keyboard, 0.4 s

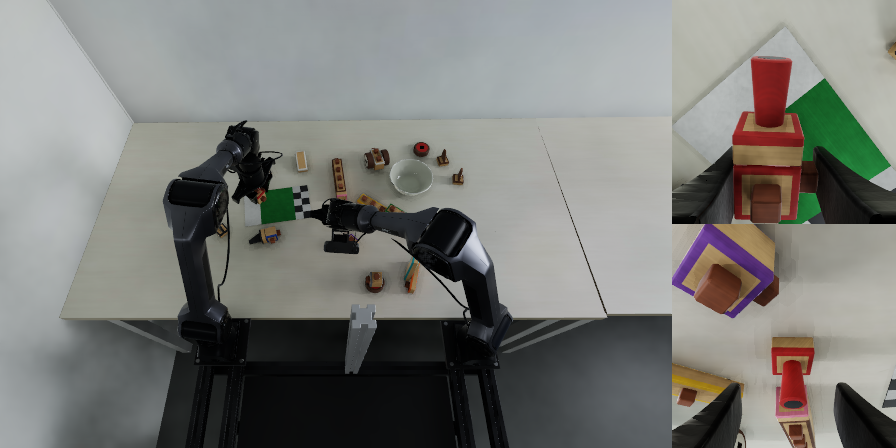R 13 871 503, 3 87 49, -100 0 7, 53. L -231 866 579, -2 100 0, 54 1 84, 42. Camera 934, 0 88 48, 100 0 0

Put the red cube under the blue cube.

R> w1 L> x42
